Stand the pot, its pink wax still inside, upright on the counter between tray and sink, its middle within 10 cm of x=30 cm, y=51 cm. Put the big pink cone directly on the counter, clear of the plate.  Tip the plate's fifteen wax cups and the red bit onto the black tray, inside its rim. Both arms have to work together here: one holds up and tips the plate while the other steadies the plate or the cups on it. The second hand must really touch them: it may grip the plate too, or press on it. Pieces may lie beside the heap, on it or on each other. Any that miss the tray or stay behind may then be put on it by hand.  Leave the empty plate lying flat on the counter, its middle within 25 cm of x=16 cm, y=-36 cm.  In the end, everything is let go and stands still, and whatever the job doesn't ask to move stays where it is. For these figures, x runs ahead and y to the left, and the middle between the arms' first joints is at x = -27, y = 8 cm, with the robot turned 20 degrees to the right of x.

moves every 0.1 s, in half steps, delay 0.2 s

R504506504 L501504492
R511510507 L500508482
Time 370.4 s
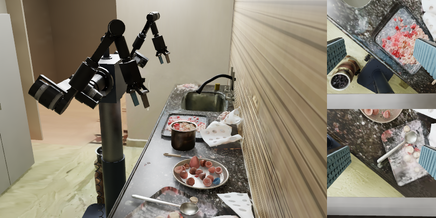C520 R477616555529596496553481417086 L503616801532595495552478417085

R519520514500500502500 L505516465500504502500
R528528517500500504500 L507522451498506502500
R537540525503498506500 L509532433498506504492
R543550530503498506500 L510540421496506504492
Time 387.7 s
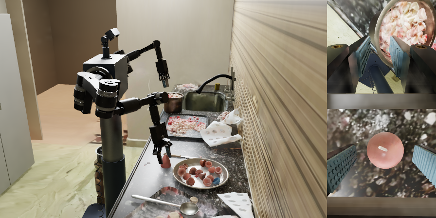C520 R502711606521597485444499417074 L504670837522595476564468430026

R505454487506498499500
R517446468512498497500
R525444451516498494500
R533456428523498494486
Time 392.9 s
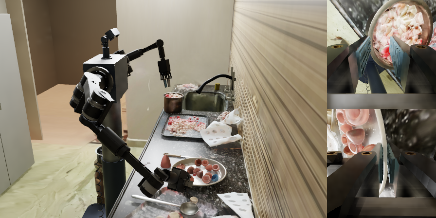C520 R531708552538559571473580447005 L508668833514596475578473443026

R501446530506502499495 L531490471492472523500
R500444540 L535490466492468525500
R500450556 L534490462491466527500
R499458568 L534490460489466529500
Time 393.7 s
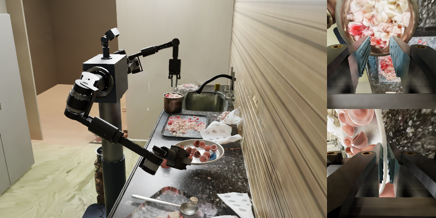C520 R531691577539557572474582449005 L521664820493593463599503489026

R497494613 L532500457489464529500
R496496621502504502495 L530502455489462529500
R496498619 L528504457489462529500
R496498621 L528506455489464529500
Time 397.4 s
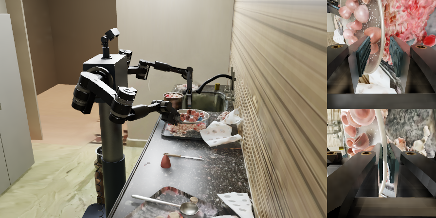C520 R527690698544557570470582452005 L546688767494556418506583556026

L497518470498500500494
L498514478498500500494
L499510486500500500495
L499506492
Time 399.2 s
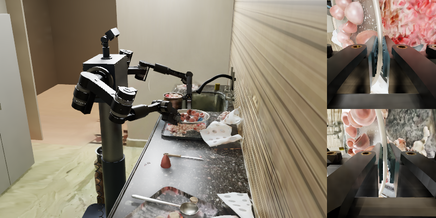C520 R528690697545556569470583452005 L546693759495556417507583556005

R535500492500498482495 L536490494500498482495
R541498492498498480495 L541488492500500480495
R543498492498498480495 L541488492498500478495
R541498492498498480495 L539488492498500478495
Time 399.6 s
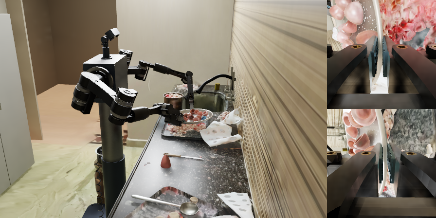C520 R535690696551551570481586452006 L553691757503556417517582555005

R535498492498500482495 L536490494498500480495
R531498493496500482495 L532490495498500482495
R527498493496500484495 L527490493498500484495
R526496495498500484495 L528490495498500484495
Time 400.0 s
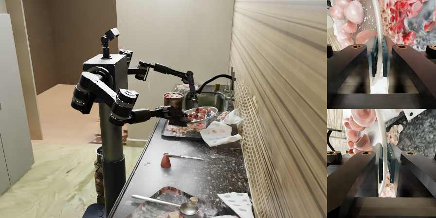C520 R543689694557544569494587450006 L560689756511553416528579554005

R524498496499500486495 L524492496499500486495
R524498496497500486495 L524494496497502486495
R522500496497500486495 L524496496497502486495
R522500496496500484495 L524496496499500486495
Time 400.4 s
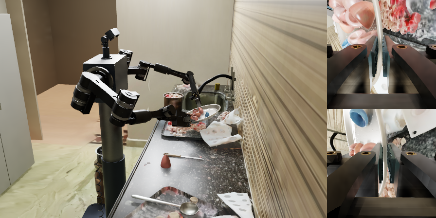C520 R549688693562539569503586449006 L566687755516550415536577553005

R520500496495500486495 L522496496499502486495
R518500498495502486495 L522498496497502486495
R518500498497502486495 L522498496497502486495
R516502496497502486495 L518500496497502486495
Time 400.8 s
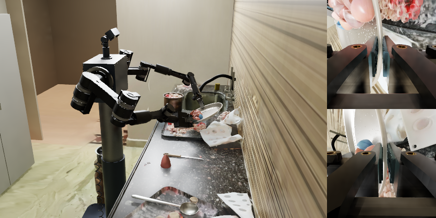C520 R554687692566534567511584447006 L571686754520547414545574551005

R514502497495502488495 L518500496497502488495
R514502499495502488495 L518498496497502488495
R512500499497502488495 L514496495499502488495
R510500499497500490495 L512498497499502490495
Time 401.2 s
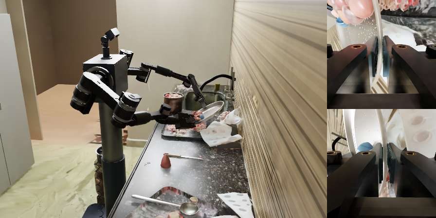C520 R557687692570530565518581444005 L575686753523543413552571548005

R506500497497500490495 L510496499497502490495
R504498498497502490495 L506494497497504490495
R500496500497502490495 L504494498499502490495
R498494500497502490495 L502492498499502490495
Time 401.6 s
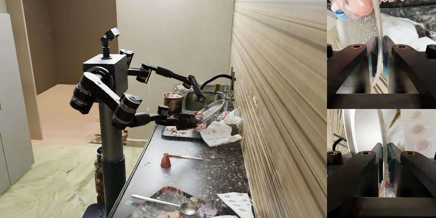C520 R558687692572525564523579443005 L577685753525540412557568546005

R496494498497502492495 L502490500497502490495
R496494498497502490495 L502490498497502490495
R496492500497502490495 L500490498499502490495
R496492500497502492495 L500488498497504490495
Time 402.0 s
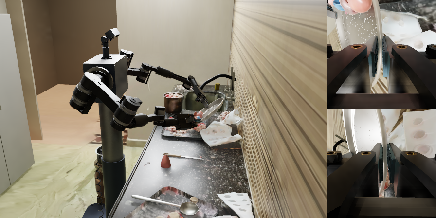C520 R558685691575522563527576441005 L577684752526537411562564545005

R496492500497502490495 L500488498497504490495
R496490500497502490495 L502488498499502490495
R496490500497502490495 L500486498499502490495
R496490500497504490495 L500486498497502490495
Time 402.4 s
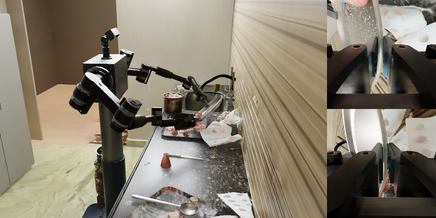C520 R557683691577518561531573439005 L577681752527533410567561543005

R494492501497504490495 L500486500497502490495
R494492501499502492495 L500488500497504492495
R494492501499502492495 L500488498499504492495
R494492501497502490495 L500486498499502490495
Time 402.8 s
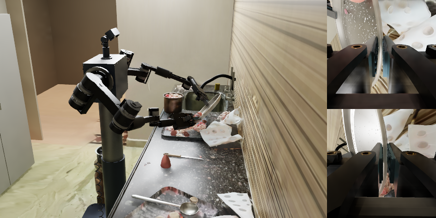C520 R556681692579513559535570438005 L577678752527530409572557540005

R496490500497502490495 L502484500497502490495
R498488500497502490495 L502484498497502490495
R498486500497502492495 L502482498499502492495
R498484500497502494495 L502480500499502494495
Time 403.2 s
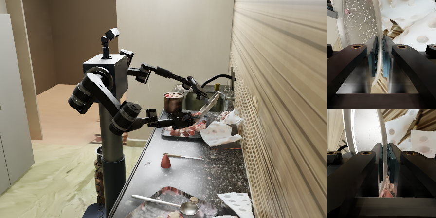C520 R555679691581509558539566436005 L578675751528527408576552538005

R500480500497502494495 L504476500499502492495
R502478500499502494495 L506474497499502492495
R504478500499502494495 L506472497497502494495
R502478500499502494495 L506474499497502494495
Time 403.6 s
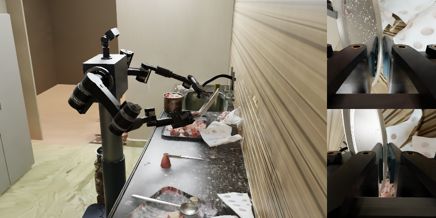C520 R555675691582506556540564434005 L578671751527525407579549537005

R502482500 L506478499
R502486498498502496495 L504482498
R502490498 L502488498500500498495
R502494500 L502492500
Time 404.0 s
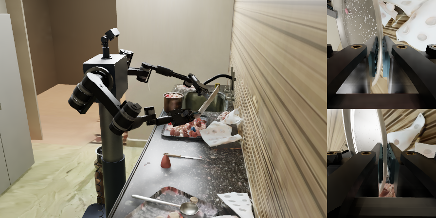C520 R556671691583504555541563434005 L579666751527523407581547535005

L500496500
hold
hold
hold
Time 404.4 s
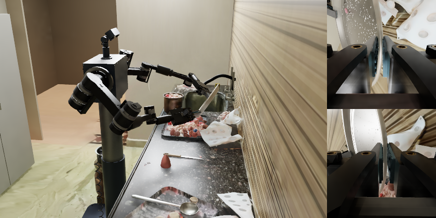C520 R556670691583503555541562434005 L579665751527523407581546536005

hold
L500498500500500500519
L500498500500500500519
L502498500500502496517
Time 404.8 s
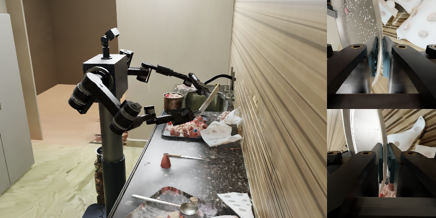C520 R556671692583504556542561433005 L579665751528523407580548536013

L500502500502502496505
hold
hold
hold
